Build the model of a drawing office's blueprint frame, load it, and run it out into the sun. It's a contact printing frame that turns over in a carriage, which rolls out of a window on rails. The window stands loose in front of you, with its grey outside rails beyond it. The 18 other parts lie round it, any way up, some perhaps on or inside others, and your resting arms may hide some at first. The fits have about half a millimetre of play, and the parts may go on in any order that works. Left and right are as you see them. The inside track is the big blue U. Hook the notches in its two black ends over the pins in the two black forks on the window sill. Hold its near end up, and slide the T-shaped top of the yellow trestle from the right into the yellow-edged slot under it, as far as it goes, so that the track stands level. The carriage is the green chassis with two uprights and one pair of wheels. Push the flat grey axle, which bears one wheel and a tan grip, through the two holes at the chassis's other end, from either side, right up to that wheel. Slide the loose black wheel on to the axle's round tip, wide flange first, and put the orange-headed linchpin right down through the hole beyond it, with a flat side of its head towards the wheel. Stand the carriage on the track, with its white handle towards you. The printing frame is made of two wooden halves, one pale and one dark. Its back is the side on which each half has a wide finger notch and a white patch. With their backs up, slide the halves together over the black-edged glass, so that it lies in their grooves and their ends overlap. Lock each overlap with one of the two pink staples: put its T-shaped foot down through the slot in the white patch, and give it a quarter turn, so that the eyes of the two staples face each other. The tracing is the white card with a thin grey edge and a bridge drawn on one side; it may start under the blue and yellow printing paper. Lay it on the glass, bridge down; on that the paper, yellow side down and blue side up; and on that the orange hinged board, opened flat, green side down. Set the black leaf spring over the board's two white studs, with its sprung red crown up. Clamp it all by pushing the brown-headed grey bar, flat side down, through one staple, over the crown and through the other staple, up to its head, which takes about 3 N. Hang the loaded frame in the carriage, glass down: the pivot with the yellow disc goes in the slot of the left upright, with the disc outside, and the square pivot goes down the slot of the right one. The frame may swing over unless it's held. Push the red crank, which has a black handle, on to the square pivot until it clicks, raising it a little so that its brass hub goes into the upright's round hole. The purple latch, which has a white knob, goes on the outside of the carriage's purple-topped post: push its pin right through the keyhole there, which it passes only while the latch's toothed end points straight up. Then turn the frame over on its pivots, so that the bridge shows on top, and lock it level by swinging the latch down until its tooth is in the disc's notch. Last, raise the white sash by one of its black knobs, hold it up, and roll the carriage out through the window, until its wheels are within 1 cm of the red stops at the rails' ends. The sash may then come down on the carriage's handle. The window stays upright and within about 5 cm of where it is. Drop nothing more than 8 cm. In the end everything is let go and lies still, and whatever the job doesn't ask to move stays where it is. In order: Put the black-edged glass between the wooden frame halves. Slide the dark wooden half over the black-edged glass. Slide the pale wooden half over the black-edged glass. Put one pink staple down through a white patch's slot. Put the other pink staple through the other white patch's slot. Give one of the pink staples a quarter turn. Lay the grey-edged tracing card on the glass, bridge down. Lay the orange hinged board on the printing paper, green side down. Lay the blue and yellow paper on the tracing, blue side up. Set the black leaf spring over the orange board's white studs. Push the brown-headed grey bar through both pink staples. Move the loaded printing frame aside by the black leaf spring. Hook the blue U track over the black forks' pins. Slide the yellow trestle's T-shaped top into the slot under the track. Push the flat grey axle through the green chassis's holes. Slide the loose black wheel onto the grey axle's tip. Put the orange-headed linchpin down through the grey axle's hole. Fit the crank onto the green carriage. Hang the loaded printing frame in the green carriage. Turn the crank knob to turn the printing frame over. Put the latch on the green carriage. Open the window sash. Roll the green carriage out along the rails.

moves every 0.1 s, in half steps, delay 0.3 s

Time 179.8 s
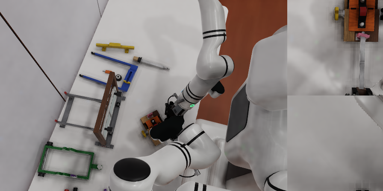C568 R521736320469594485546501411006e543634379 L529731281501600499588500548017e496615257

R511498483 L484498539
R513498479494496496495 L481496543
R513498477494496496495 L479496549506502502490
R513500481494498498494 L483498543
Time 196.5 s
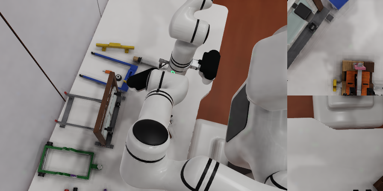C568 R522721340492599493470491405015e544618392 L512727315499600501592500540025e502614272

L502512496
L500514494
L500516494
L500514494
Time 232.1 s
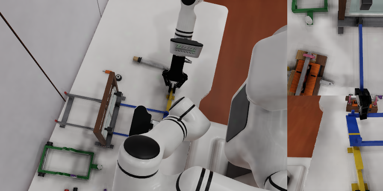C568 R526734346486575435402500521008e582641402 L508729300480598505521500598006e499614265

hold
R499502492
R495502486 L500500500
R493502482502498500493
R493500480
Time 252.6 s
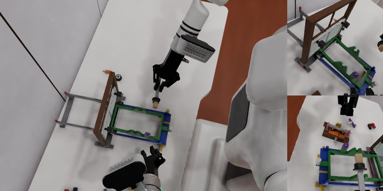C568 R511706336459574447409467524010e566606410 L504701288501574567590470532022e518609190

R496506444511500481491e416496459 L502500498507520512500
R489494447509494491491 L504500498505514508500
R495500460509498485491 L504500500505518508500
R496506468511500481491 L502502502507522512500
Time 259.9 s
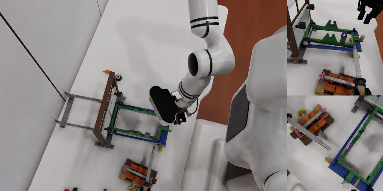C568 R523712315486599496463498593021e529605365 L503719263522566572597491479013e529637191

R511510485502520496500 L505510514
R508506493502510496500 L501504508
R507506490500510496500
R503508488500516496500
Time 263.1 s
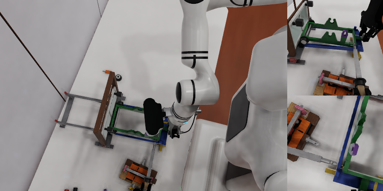C568 R523726310493600501491498600021e529617355 L504722265522566572597491479013e529640193

R500500500502498500478
R500500502500500500487
R500500500500500500487
R500500500500500500487
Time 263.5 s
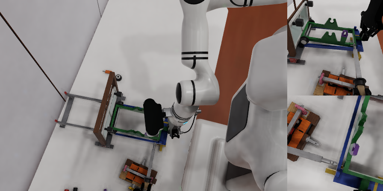C568 R523726310493600502490497599014e529617355 L504722265522566572597491479013e529640193

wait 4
R500492502498500494490
R502482502499500490490
R500474500497502486490
R498472502497500484490
R494472502495502486490
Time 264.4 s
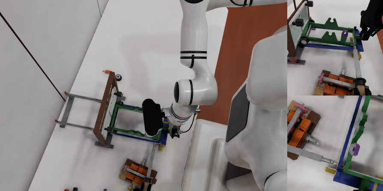C568 R523725310497600501489499599014e529616355 L504722265522566572597491479013e529640193

R496474502495504486490
R496484502499502492490
R496494502
hold
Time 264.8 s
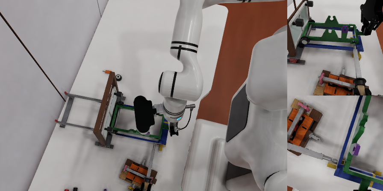C568 R523720310508600498489503599014e528614358 L504722265522566572597491479013e529640193

hold
hold
hold
L501502518502500502490
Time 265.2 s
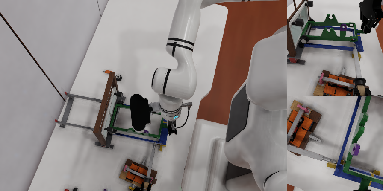C568 R523719310509600498490503599014e528614358 L504722265522566572597491479013e530640194

L504502534504502504490
L506500526
L509502519
L507502520
L509502523
L507502516
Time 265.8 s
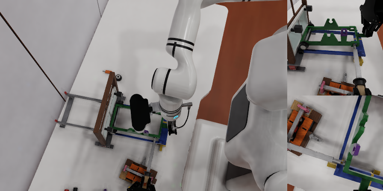C568 R523719310509600498490502599014e528614358 L504722270521566572597493478013e530641194

L505502512
L505502512
L505502510
L505500510
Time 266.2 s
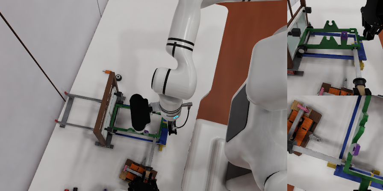C568 R523719310509600498490502599014e528614358 L505722274521566573597493478013e530642195

L505502512
L503500512
L502500506
hold
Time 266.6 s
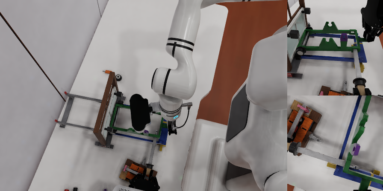C568 R523719310509600498490502599014e528614358 L505722276521566572597493478013e530642195

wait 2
L505502516
L508500531
L508500539
L508500537
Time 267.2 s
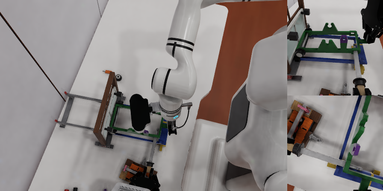C568 R523719310509600498490503599014e528614358 L506722278521566572597493478013e529643195

L508500539
L508500537
L505500522
L505500518
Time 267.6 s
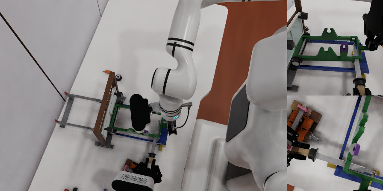C568 R523719310509600498490503599014e528614358 L508722286521566572597492478013e528644197

L505500522
L504500524
L503500514e506512506
L503500512e506510506
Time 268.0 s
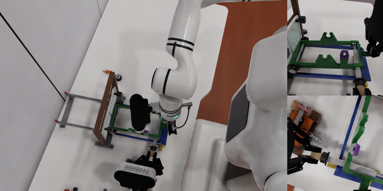C568 R523719310509600498490503599014e528614358 L509722290521566572597493478013e528645199

L503500512
L503500512
L503500514
L503500514
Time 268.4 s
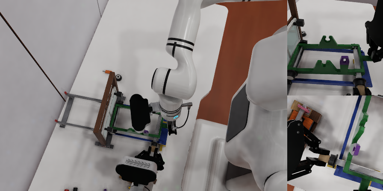C568 R523719310509600498490503599014e528614358 L509722293521566572597493478013e527646200

L501500510
L502500506
L502500504
hold
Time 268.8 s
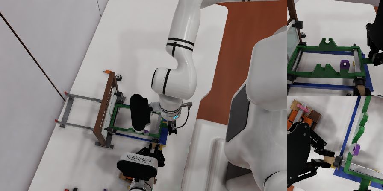C568 R523719310509600499489502599014e528614358 L510722295521566572597493478013e527647201

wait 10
L502500506
L503500510
L503498512
R500500504 L501500510
L500500508
L500498506
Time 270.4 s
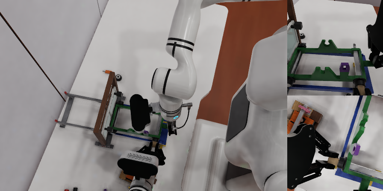C568 R523719310509600498490503599014e528614358 L510722296521566572597493478013e527647201

L500498504
L500498504
L500498504
L500498504
L500498504
L500498504
L500498504
L500498504
L500498504
L500498504
L500498504
R500500500500500500515 L500500502
R500500500500500500515 L500500500
R498478504500500500513
R497456514
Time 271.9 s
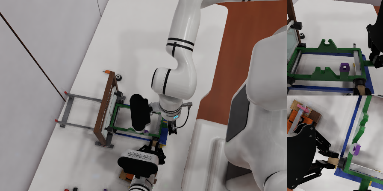C568 R523719310509600499490502599015e528613358 L510722297521566572597493478013e526647201

R489464545503506512500
R487482575502508524500
R488494571503506520500
R478496567503506520500
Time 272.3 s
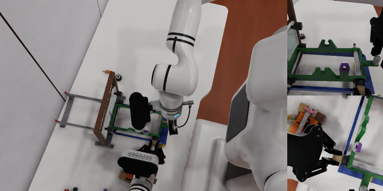C568 R523713311506600496491504600028e529610362 L510722297521566572597493478013e527647201

R475500575502508524500
R477500581503508522500e528502568
R471502576503508522500e530510566
R467506580502510524500
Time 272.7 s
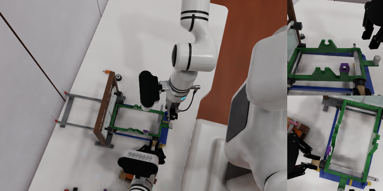C568 R520712324490599497495503600028e531606373 L510722297521566572597493478013e527647201

R469506578505508522500
R465508574505510522500
R461512572504510524500
R466514570505508522500
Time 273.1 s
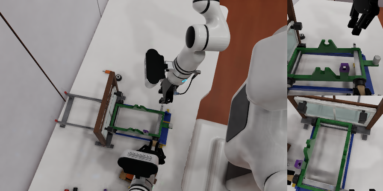C568 R514712337474596497500503600028e537607385 L510722297521566572597493478013e527647201

R462518566505510522500
R456524565504510524500
R462524558505508522500
R465530546505510522500
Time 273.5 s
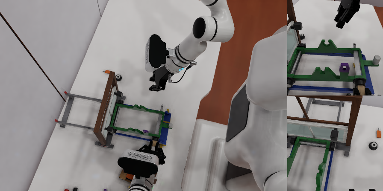C568 R506714348458591500505502600028e544613393 L510722297521566572597493478013e527647201

R462534538505510522500
R468536532507508518500
R485522519503504510500
R489520511503504508500
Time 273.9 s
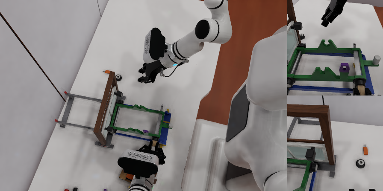C568 R496719357443582505511502599028e550622397 L510722297521566572597493478012e527647201

R485522513503504510500
R487524511503504510500
R489520509503504508500
R492516507504504506500
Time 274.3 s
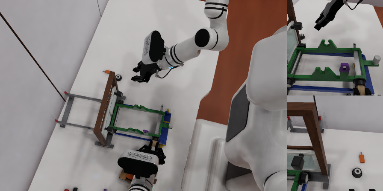C568 R492724359436577508514501599028e553630395 L510722297521566572597493478013e527647201

R493512510504502506500
R495512510504502504500
R495512510504502504500
R494512508502502506500
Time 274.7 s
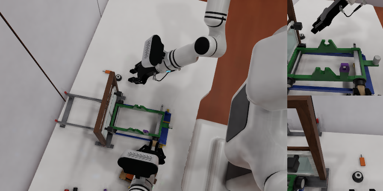C568 R489727360432573510515501599028e555635393 L510722297521566572597493478013e527647201

R498510508
R502506506e496502494
R502502506
R500500506
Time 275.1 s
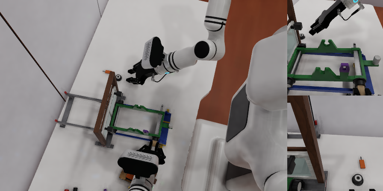C568 R488729360430571511516501599028e555637392 L510722297521566572597493478013e527647201

R501500508
R501500508
R501500508
R501500508
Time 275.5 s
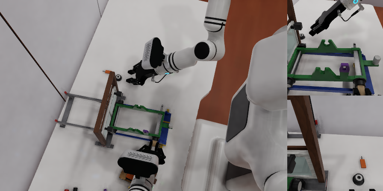C568 R488729360430571510516501599028e555637392 L510722297521566572597493478013e527647201

R501500508
R501500508
R502502506
R502502504
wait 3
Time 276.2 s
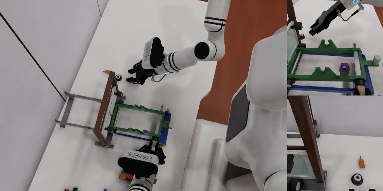C568 R488729361430571511517500599028e554637392 L510722297521566572597493478013e527647201

R480506507
R461510510
R458508505
R478506499
R484508499
R482510501
R480508501
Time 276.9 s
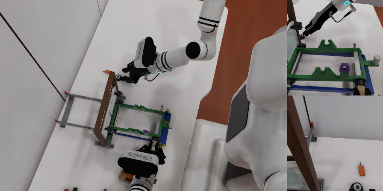C568 R482731363430571512517500599028e553637390 L510722297521566572597493478013e527647201

R486506497
R490508497
R490510499
R488510499
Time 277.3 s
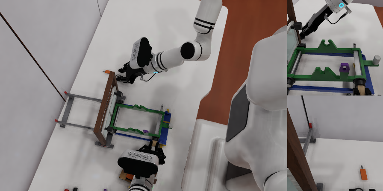C568 R478733363430571512517500599028e552637389 L510722297521566572597493478013e527647201

R488508497
R492506498
R496502498
hold
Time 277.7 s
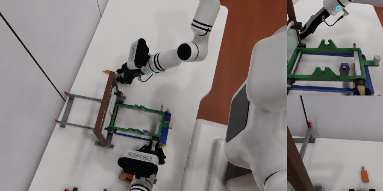C568 R477735364430571512517500599028e551638388 L510722297521566572597493478013e527647201

hold
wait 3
R500500498500502500472
R500500500500502500472
R500500502502500500482
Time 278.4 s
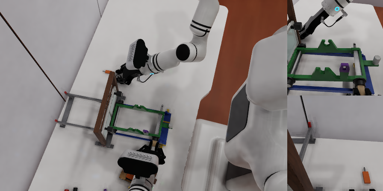C568 R476735363430571512517500599028e551638387 L510722297521566572597493478013e527647201

R500500504502500500482
R500500502500500500482
hold
hold
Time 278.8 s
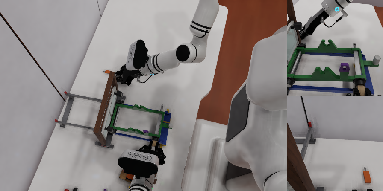C568 R476735363430571512517500599019e551638387 L510722297521566572597493478013e527647201

R500498504
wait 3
R504478502498504496490
R508458502494508494490
R508464504489516489490
R515484509483524481490
R520494503481524479490
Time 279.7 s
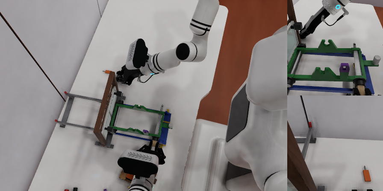C568 R477731362433573511519502598019e550635388 L510722297521566572597493478013e527647201

R520494499481522481490
R522496497479522479490
R522494497477522479490
R522492497477522481490
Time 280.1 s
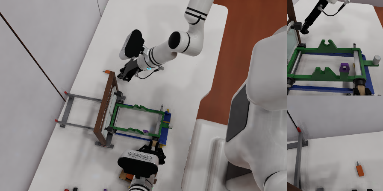C568 R482729363446583512537511592019e546627390 L510722297521566572597493478013e527647201

R522494497479522481490
R522494495477522479490
R522492493477522479490
R523492491477522481490
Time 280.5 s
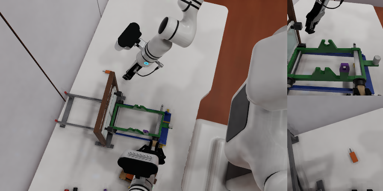C568 R487729361461592504552518583019e545621392 L510722297521566572597493478013e527647201

R525494490475522480490
R527494490475522478490
R531496492475522478490
R533496488475522478490
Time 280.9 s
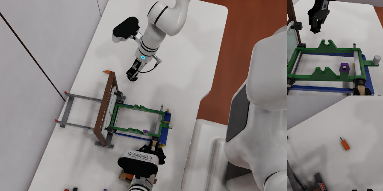C568 R492727359476597492566522571019e546617394 L510722297521566572597493478013e527647201

R535498490477524477490
R533496486477522477490
R535498482475522478490
R537498478475524478490
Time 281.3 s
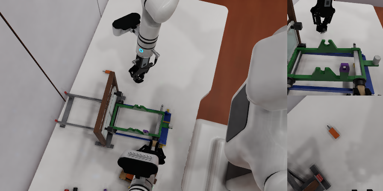C568 R498726356488597478580522556019e548619396 L510722297521566572597493478013e527647201

R537498480477524479490
R534496476477522481490
R534498476477524481490
R536498476477526481490
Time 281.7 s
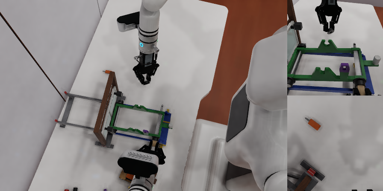C568 R504725353497593463591518539019e551623397 L510722297521566572597493478013e527647201

R536496476477526483490
R532496474479528485490
R530498476479530485490
R527496478481530489490
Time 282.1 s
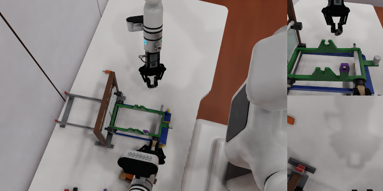C568 R510724348501586449598511519019e556627399 L510722297521566572597493478013e527647201

R525496478483532491490
R524496475482534493490
R517498481484532495490
R513500489490520497490
